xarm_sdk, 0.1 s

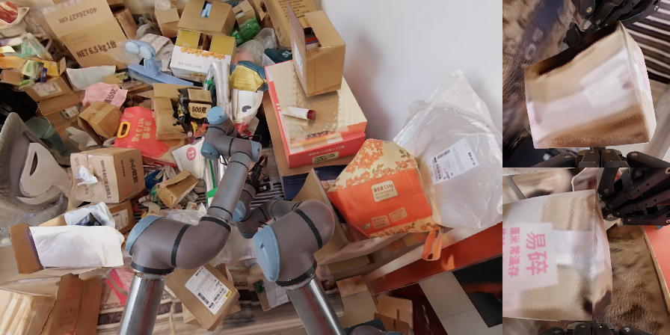R 755 -131 162, 78 -53 -33, 16 -34 93, 0. L 858 -64 171, 10 -29 -95, -35 88 -31, 0. Camera 138 41 1095, 56 -11 -82, -23 -97 -2
right.set_servo_cartesian([755.3, -131.1, 161.6, 109.5, -10.1, 51.9])
right.set_gripper_position(4)
left.set_servo_cartesian([858.1, -64.3, 171.0, -162.1, -0.6, -158.6])
left.set_gripper_position(3)

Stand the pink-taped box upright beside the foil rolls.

right.set_servo_cartesian([747.4, -135.7, 160.3, 109.7, -10.0, 52.0])
right.set_gripper_position(1)
left.set_servo_cartesian([858.8, -64.2, 169.2, -162.2, -0.8, -158.7])
